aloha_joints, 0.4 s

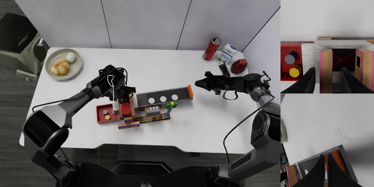R joints -17 108 -66 59 62 -27, 394 -248 140, 31 70 -64, -25 -59 -77, 0. L joints -34 103 -80 5 67 -47, 309 112 137, 7 2 -100, 19 -98 -1, 30. Camera 2 0 859, 42 3 -91, 4 -100 -1
[-0.601, 1.793, -1.388, 0.096, 1.168, -0.824, 0.30, -0.292, 1.882, -1.158, 1.028, 1.090, -0.463, 0.00]

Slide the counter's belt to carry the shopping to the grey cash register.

[-0.601, 1.776, -1.412, 0.100, 1.210, -0.825, 0.30, -0.292, 1.881, -1.158, 1.028, 1.090, -0.463, 0.01]
